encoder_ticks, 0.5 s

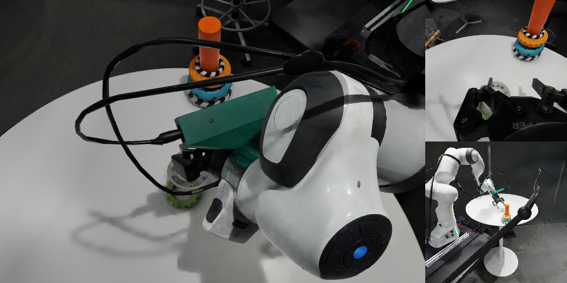R joints 6 38 -4 -107 -50 119 -30, 573 -125 83, -14 -71 -69, -95 30 -11, 88. Camera 729 62 573, -30 -32 -90, -75 66 1
2121,2481,2007,835,1480,3406,1705,88

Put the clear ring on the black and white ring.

2137,2550,2028,943,1522,3383,1717,88
